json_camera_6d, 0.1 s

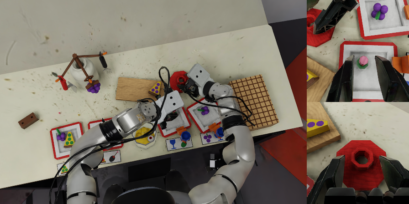R 102 -73 968, -66 -30 69, 59 -77 23, 45. L 66 27 905, 61 -4 79, 40 88 -27, 25. Camera 935, 0 -29 -96
{"right": {"position": [0.102, -0.073, 0.968], "rotation": [-0.464, -0.557, -0.689, 0.591, -0.774, 0.228], "gripper": 0.045}, "left": {"position": [0.066, 0.027, 0.905], "rotation": [0.682, -0.480, -0.552, 0.402, 0.876, -0.266], "gripper": 0.025}}

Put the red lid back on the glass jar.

{"right": {"position": [0.097, -0.074, 0.976], "rotation": [-0.467, -0.558, -0.686, 0.586, -0.776, 0.233], "gripper": 0.046}, "left": {"position": [0.066, 0.027, 0.905], "rotation": [0.681, -0.480, -0.553, 0.403, 0.876, -0.265], "gripper": 0.028}}
